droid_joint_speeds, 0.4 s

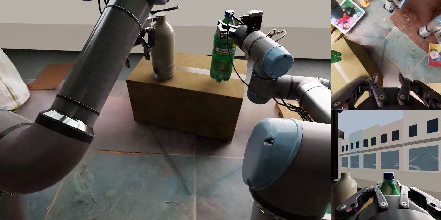R joints 78 -66 86 -200 -61 -179, 810 -189 535, 96 30 0, 30 -96 0, 55. L joints 64 -63 34 -60 -91 297, 625 130 487, -1 -1 -100, -61 79 0, 70. Camera -8 -3 866, 72 6 -69, 3 -100 -5

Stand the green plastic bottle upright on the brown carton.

[0.00, 0.00, 0.02, -0.02, 0.00, 0.00, 0.82, 0.00, 0.00, 0.00, 0.00, 0.00, 0.00, 0.20]
